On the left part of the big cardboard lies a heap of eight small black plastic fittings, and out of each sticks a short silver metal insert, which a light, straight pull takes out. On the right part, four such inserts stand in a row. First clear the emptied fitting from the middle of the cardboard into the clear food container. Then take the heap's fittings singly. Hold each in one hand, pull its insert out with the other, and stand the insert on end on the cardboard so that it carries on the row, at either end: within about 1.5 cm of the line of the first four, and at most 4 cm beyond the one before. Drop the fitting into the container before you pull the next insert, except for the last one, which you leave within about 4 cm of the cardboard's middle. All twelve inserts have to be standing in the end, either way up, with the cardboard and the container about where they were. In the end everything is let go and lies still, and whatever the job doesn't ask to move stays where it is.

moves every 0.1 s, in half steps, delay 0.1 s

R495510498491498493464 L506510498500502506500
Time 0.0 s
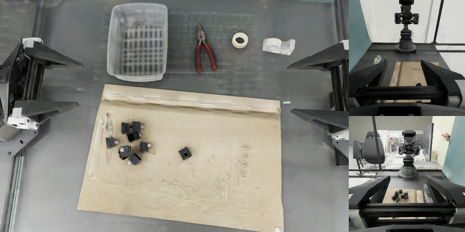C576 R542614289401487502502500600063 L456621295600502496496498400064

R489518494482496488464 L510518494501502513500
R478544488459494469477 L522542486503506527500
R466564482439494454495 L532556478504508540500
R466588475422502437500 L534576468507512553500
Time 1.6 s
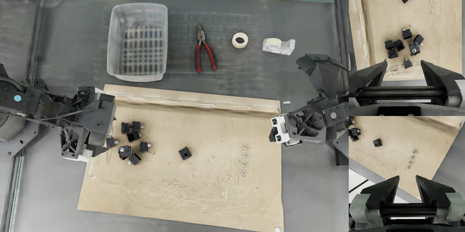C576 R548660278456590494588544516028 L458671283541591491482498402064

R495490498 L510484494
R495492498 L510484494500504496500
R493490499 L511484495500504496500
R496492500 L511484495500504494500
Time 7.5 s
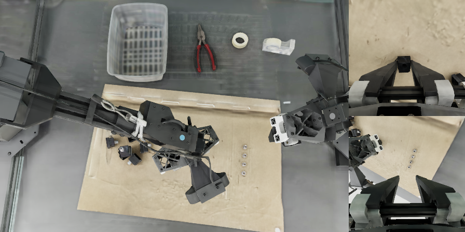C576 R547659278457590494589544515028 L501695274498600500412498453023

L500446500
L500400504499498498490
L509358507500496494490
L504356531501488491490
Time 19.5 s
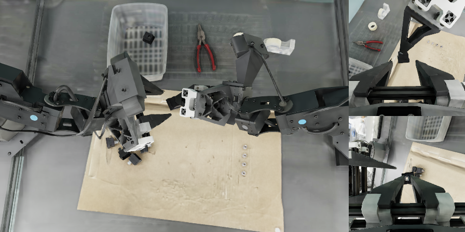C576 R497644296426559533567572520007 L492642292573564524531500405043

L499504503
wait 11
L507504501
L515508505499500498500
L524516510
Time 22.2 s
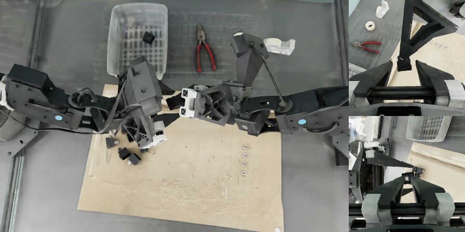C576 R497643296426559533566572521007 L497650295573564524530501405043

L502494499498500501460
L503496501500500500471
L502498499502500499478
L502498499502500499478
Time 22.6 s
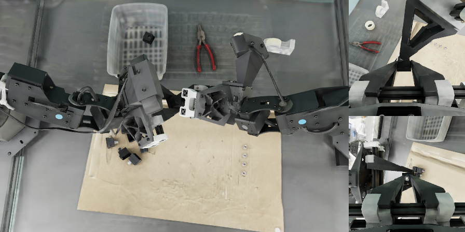C576 R497643296426559533567572521007 L497650295573565523531500405023

L502496499500500500478
L499498498
L502496499
R504496500
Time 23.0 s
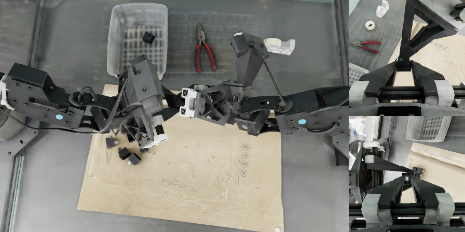C576 R497643296426559534567572521007 L497650295572565524531500405023

R510492504
R518486506
R523482508
R531484502500504496493 L496504502
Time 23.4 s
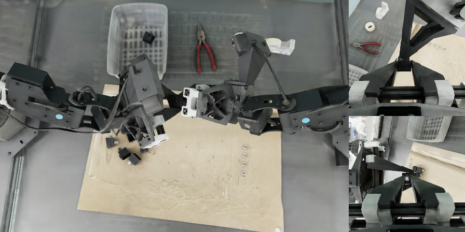C576 R498642296426559533566572521007 L498649295573564523530500405023

R538490493501508491493 L494508502
R562512450506518467493 L488512514500502506490
R581528410508526447493 L483514527500504511490
R599568374508532432493 L463524563498506522490
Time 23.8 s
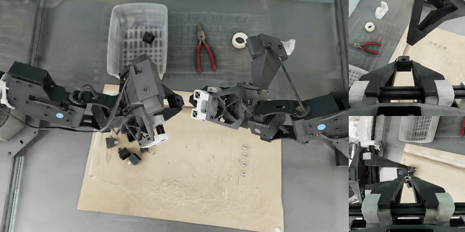C576 R506641292436566540576563517007 L497649295572565523529501404023

R610608365509538423493 L446530590496508532490
R615646370510542420493 L431536620494510542490
R614664374510542420493 L424544634490510548490
R591660401506532437493 L420544635486512549490
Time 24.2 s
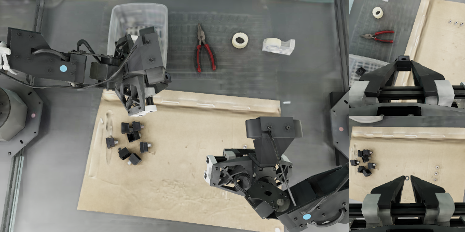C576 R524661268481583553598522501007 L488656313557580518517510402023

R568650430505524455493 L425540636483514548490
R538604467503516477493 L429542631483516548490
R520564490502510490493 L430544629483516548490
R508526499501506497493 L442536609487514540490
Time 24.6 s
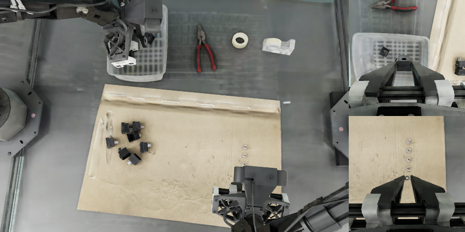C576 R534685256508583555599497490007 L474664338530595508502507400023

R505508502 L453530589488512533490
R504502505 L474518552491508519490
R506500504 L487508527495504509490
R506500504 L499500507
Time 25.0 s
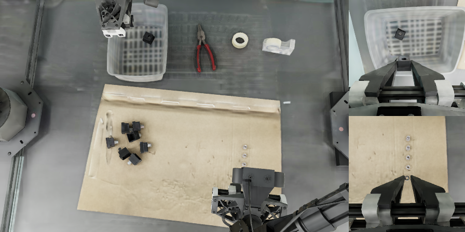C576 R534687256509583555599496489007 L466669353512599500494501400023

R506498504
R504498505 L504498500
R504498505 L504498498
R504500505 L504498498
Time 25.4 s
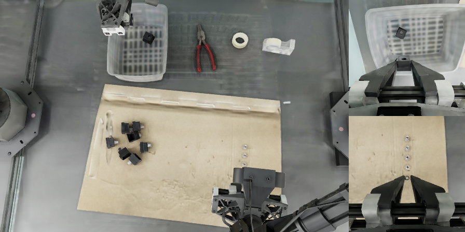C576 R535687256510583555599496488007 L466669354511599500494501400023

R503500503
hold
hold
hold
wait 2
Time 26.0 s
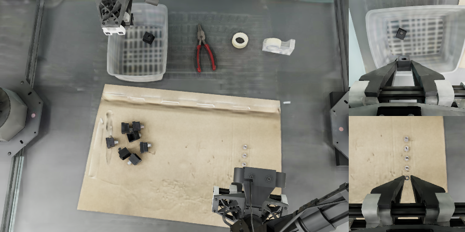C576 R535687256510582556599496488007 L466669354512599500494500400023

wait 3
R499508498496500502493 L497518499498498501490
R501514497 L499534498498496501490
R499526498494500502493 L497562497498492501490
R499534498494500500493 L491584493499490503490
R500532500 L488582492499494503490
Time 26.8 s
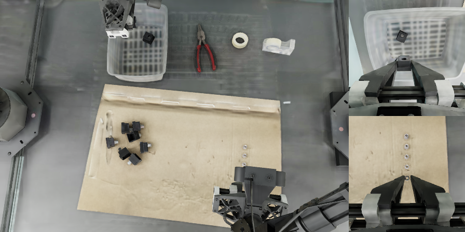C576 R535690256509584554599497488007 L467675354513599500496501400023

R502530504 L491568493
R502522504 L492542492
R502518504 L492524492
R499514503 L492512492499500503521
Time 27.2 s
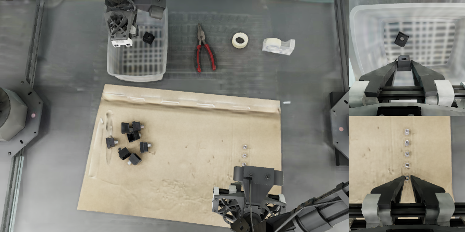C576 R535693255509585552599497488007 L467684354513599501498501400023

R500512504 L492510490497500503521
R502510504 L490510491497500503517
R502508504 L490510491
R502508504 L492508492
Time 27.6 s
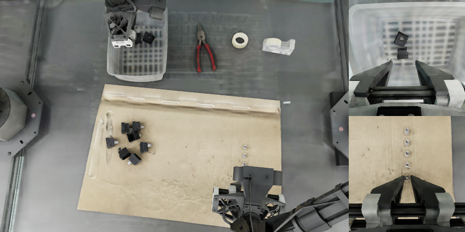C576 R535693255509585552599497488007 L467685354512599500498500400043

R500508504 L496504495
R502506504 L497502497
hold
hold
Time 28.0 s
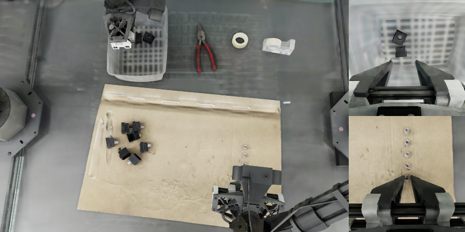C576 R535694256509585552599496488007 L466685353511599500498500400043

L501476497
L500452500
L503420497
L508394492504496494500
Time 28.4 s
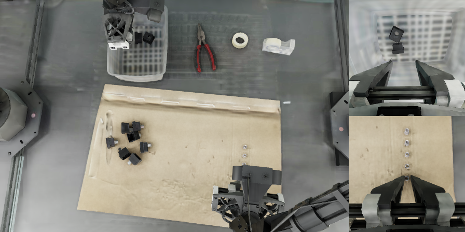C576 R535694256510585553599496488007 L464683352509600497498497400043

R499498498500500500521 L505416461505494496500
R500500500500500500521 L500444428506494498500
R499500498500500500516 L492472382504494500500
R500498500 L479484352502492504500
